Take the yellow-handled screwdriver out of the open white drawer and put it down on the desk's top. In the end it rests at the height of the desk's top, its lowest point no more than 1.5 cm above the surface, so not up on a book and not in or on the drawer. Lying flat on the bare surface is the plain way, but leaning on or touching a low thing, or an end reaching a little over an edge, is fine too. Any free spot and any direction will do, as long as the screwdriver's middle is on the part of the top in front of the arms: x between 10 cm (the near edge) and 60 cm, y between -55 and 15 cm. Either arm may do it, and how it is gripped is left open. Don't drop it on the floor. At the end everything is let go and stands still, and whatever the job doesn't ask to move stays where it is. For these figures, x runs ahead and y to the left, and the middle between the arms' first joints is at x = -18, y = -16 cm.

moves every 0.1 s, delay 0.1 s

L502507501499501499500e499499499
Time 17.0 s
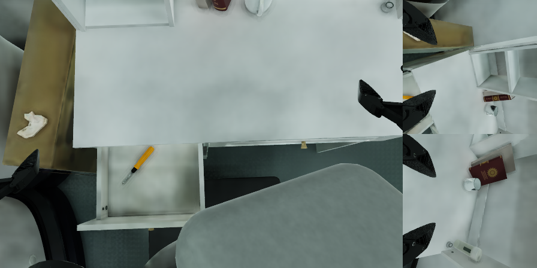C581 R601658311475556579594495533093e596653191 L409661273528556578595498468092e448644165

L508527503496502497500e496496495
L519554503491504495500e493492491
L532578497487506493500e491488487
L542592487484506492500e490486486
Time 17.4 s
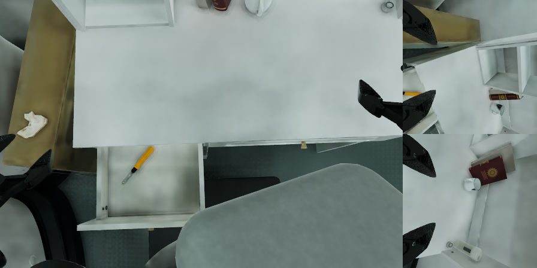C581 R601658311475556579594495533093e596653191 L414679274534562571593490464092e446642162

L550597472482506491500e490485485
L552590462482506492500e490485487
L545574459484505494500e492488489
L531545470490504496500e495492493
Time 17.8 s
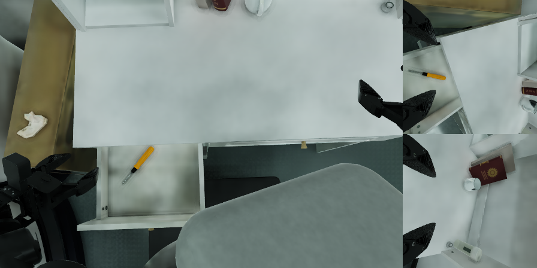C581 R601658311475556579594495533093e596653191 L432714261544573552589473463092e443637158

L514518486496502498500e498497497
L504504497
hold
hold
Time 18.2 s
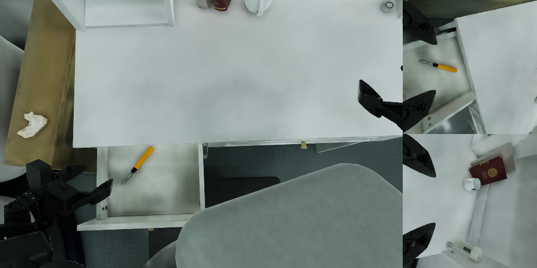C581 R601658311475556579594495533093e596653191 L435719257546574549588470462092e442636157

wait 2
L501510502500501502500e499502503
L507533508500504507500e498508510
L518558513501509512500e497515519
L533571515502514515500e497518525
L542569512503517515500e496518526
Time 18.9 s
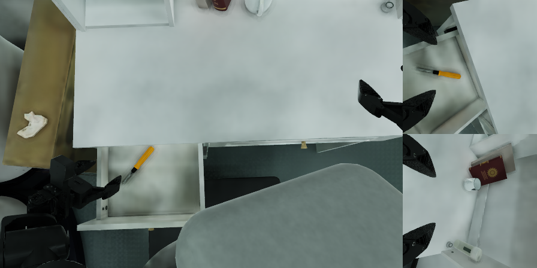C581 R601658311475556579594495533093e596653191 L440739262537581546587488452092e441640162

L544555508503517512500e497515523
L532535503502512507500e498509516
L515514501501506502500e498504507
L503503500
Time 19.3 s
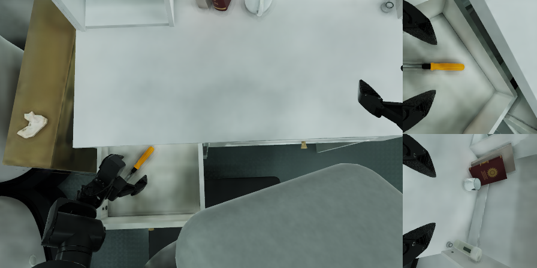C581 R601658311475556579594495533093e596653191 L453754263535583543578499438092e440644169

hold
hold
hold
L501505504500500500460
L502510507500499500460
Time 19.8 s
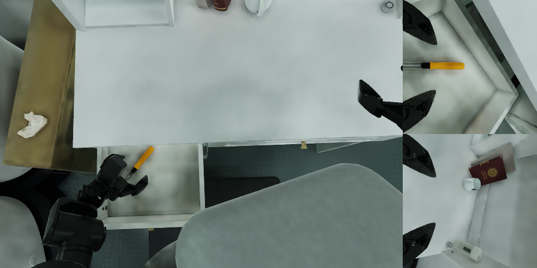C581 R601658311475556579594495533093e596653191 L452755264535583543578499438088e440645170

L504512508500499500460
L505512507500499500474
L505511507500500500490
L505511507e496504511
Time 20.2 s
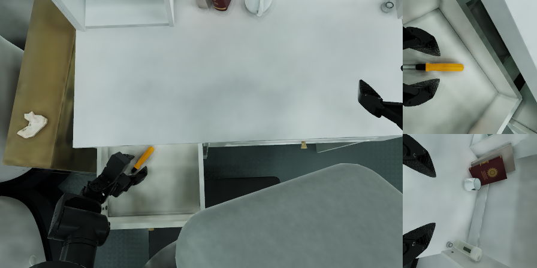C581 R601658311475556579594495533093e596653191 L454759266534583544579500438047e441647174

L503507505e495502507
L502504503
L502504503
L502503502500499500460
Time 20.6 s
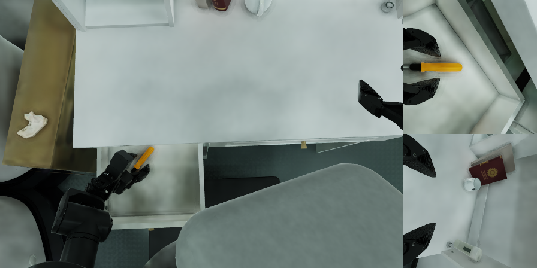C581 R601658311475556579594495533093e596653191 L455762268535583543579500438047e441648176

L501501501500499500460
L501501500500500500463
L500501500500500500481
L500500500500500500481
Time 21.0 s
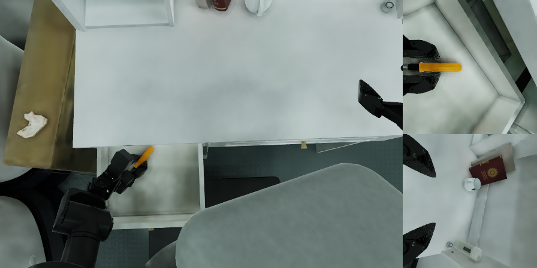C581 R601658311475556579594495533093e596653191 L455762268534583544579500439020e441648176

L501500499500500500481
L500495498
L498489497
L497486497
L496485497
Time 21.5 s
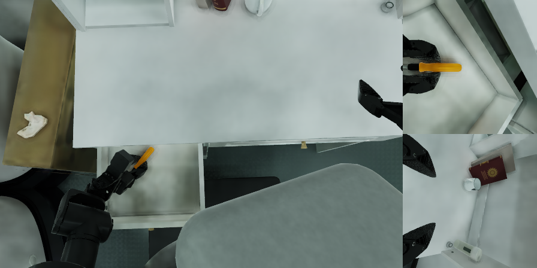C581 R601658311475556579594495533093e596653191 L455759267534583544579500438020e440647174

L497485497e491492490
L497484497e491491491
L497488498
L499494499
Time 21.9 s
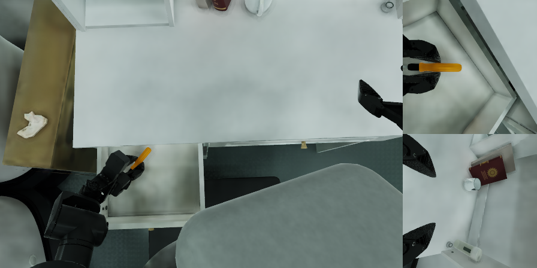C581 R601658311475556579594495533093e596653191 L454753266534583544579500438020e438645171

L499498499
hold
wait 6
L501497500500501500490e500499499
L506488498499504500490e500497496
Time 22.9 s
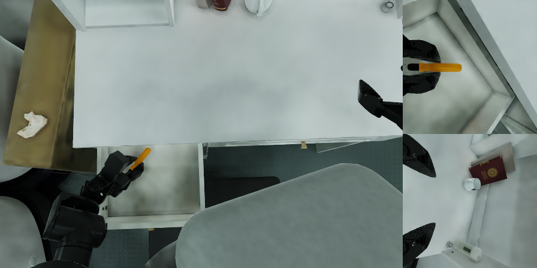C581 R601658311475556579594495533093e596653191 L454752266535583544579500438020e438644170

L511477496499509500490e500495492
L514465495499512500490e499492488
L513456492498513502490e499490485
L512448490497513503490e499488483
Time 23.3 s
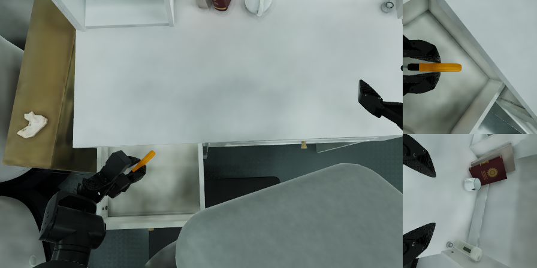C581 R601658311475556579594495533093e596653191 L459740262540585534568498427020e437641166

L511442488497513503490e499487483
L508439487498512504490e499486483
L505439486498509504490e499485483
L504443486499507504490e499486485
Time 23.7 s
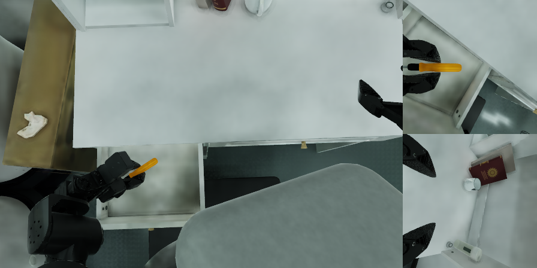C581 R601658311475556579594495533093e596653191 L462717256541589523555496416020e437636160

L503449488500505503490e499488487
L503461490499504502490e499491491
L501476494e500495495
L501490499e500497497
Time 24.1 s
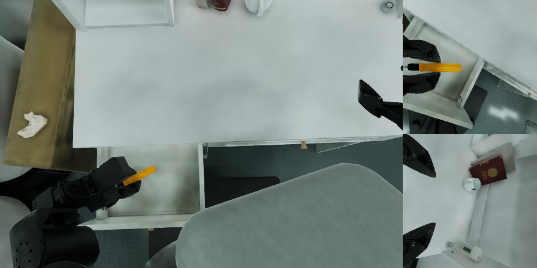C581 R601658311475556579594495533093e596653191 L463700252539590519550497413020e436632156

hold
hold
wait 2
L500501506501498500490e500502502
L499504521503494498490e500510510
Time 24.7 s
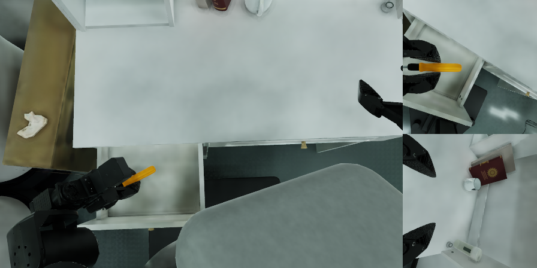C581 R601658311475556579594495533093e596653191 L463700252539590520551497414020e436633157

L497508541506489496490e499519521
L494510558508484496490e498527533
L492510568507481496490e498530543
L491510573506480495490e497531551
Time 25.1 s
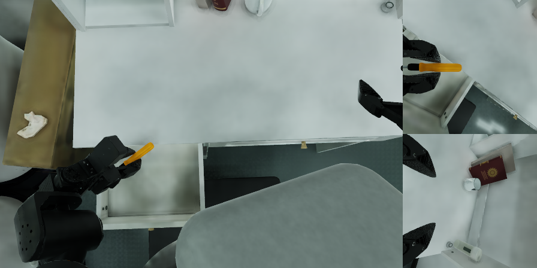C581 R601658311475556579594495533093e596653191 L462704273538585536568501427020e436641168

L489509573505481496490e497527555
L487507567503482498490e496522557
L488504559501484499490e496516555
L490502548499488500490e497511549
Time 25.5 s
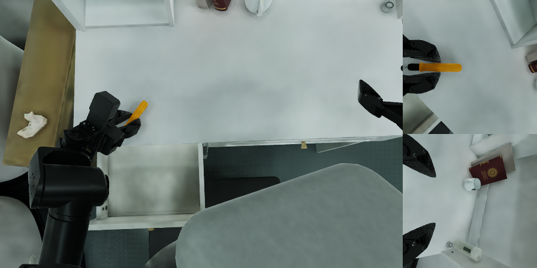C581 R601658311475556579594495533093e596653191 L457708299530582549586500448020e435650188

L492500536499492501490e498506539
L496499522500495501490e498503524
L499500509e499501510
hold
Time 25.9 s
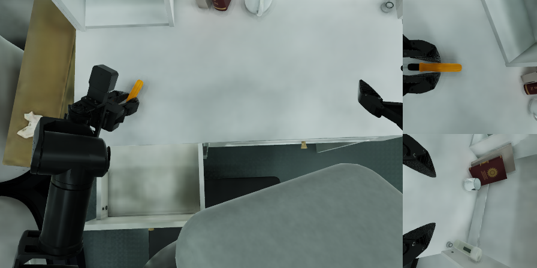C581 R601658311475556579594495533093e596653191 L456708309525583550589500455020e435652199

hold
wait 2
L500502500
L500504500
L500505500
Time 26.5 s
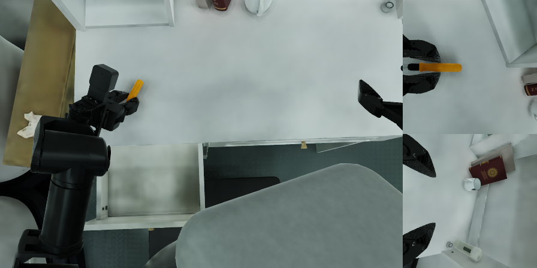C581 R601658311475556579594495533093e596653191 L455708309524583550590501456020e435652199

L501505500
L501504499
L501504499
L501504500
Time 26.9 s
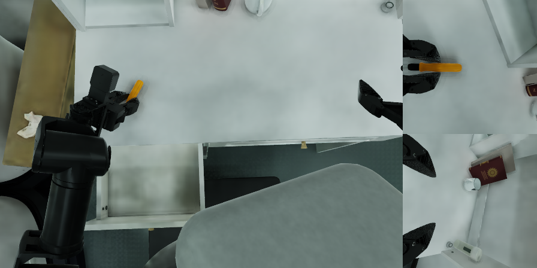C581 R601658311475556579594495533093e596653191 L455710309524583550590501455020e435652199

L501504500
L501504500
L501504500
L501505499
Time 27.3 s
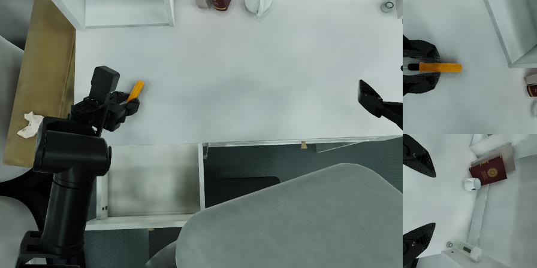C581 R601658311475556579594495533093e596653191 L455711309524583550590501456020e436652199

L501504500
L501504499
L501502500
hold
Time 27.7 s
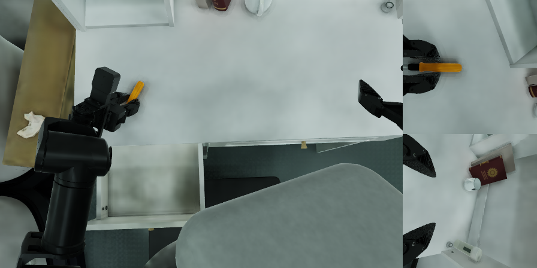C581 R601658311475556579594495533093e596653191 L455713309524583550590500456020e436652199

hold
hold
L501501500500500499527
L501501500500500499527
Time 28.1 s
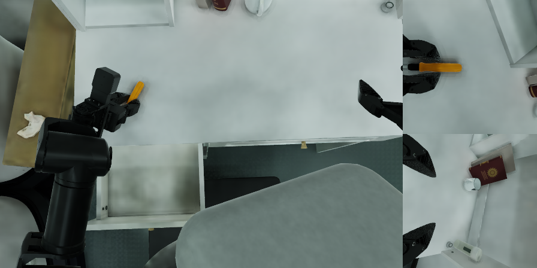C581 R601658311475556579594495533093e596653191 L456713309525583550589500455021e436652199

L500500500500500500524
L500500499500500500510
hold
hold
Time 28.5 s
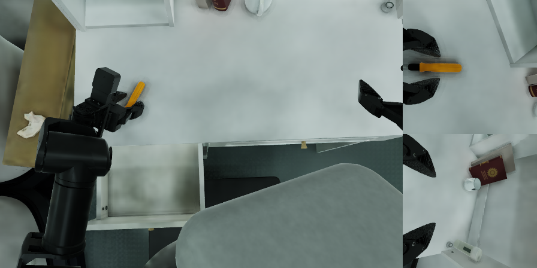C581 R601658311475556579594495533093e596653191 L456713309525583550590500455045e436652198

hold
hold
L499494500501500500515
L499488499501500499515
L499491499501500499511
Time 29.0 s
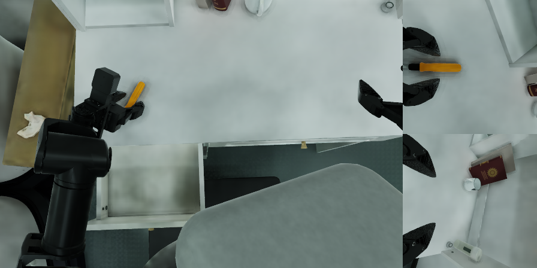C581 R601658311475556579594495533093e596653191 L456711309526582551590500455056e436652198

L498491499502500499524
L499488498503500498521
L499485498504500498516
L499485498505500498507
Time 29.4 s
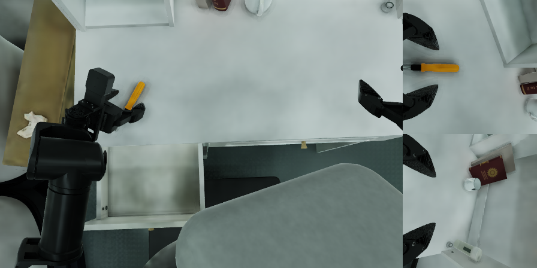C581 R601658311475556579594495533093e596653191 L455706309527580554590500455079e436652195

L500491498503500499500
L499492498503500499500
L500488498504500498500
L499486497505500497500
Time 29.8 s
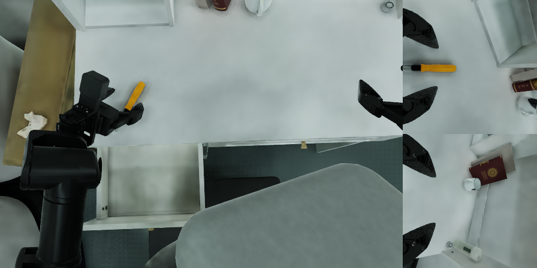C581 R601658311475556579594495533093e596653191 L455701308529576558589500455080e436651191

L499485498505500497500
L499492498503500498500
L500497499
hold
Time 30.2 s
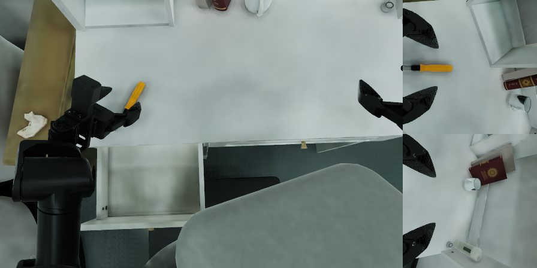C581 R601658311475556579594495533093e596653191 L455698307531572562589500455080e437651187

hold
hold
hold
hold
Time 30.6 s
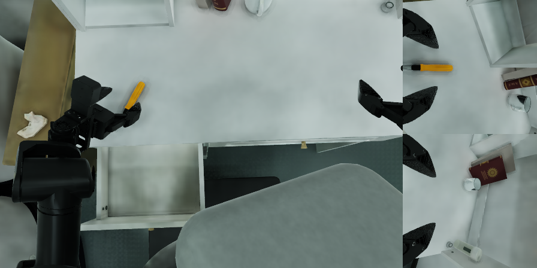C581 R601658311475556579594495533093e596653191 L455698307532572562589499455080e437651187

hold
hold
hold
hold
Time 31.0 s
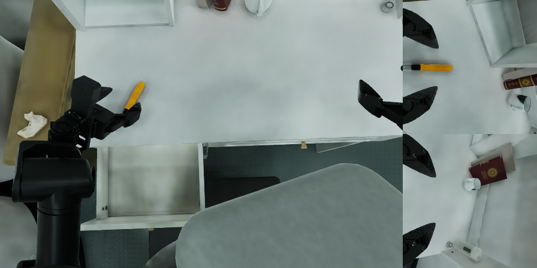C581 R601658311475556579594495533093e596653191 L455698307532572562589499455080e437651187

hold
hold
hold
hold
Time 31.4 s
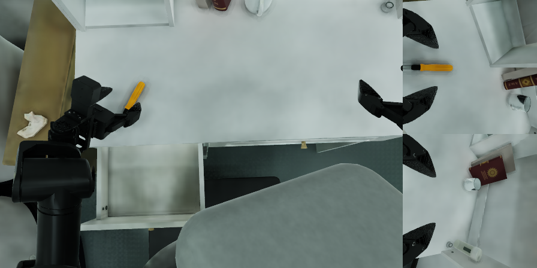C581 R601658311475556579594495533093e596653191 L455698307532572562589499455080e437651187

done
